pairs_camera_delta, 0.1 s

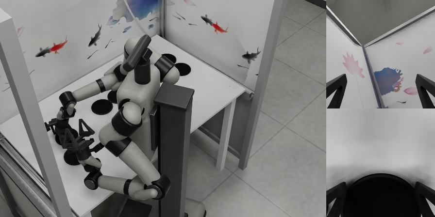R -501 145 2021, -26 78 56, -57 -60 56, 90. L -342 69 1617, -23 -92 -31, 39 -38 84, 89. Base. Camera 1573, 0 -69 -72

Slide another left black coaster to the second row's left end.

R: position x=+15 y=-7 z=+7 rotation rx=+0.4 ry=+1.5 rz=+1.4 grip=-1 | L: position x=+0 y=+0 z=+0 rotation rx=+0.0 ry=-0.1 rz=-0.1 grip=-1 | base forward=+0 left=+0 turn_left=+0.0
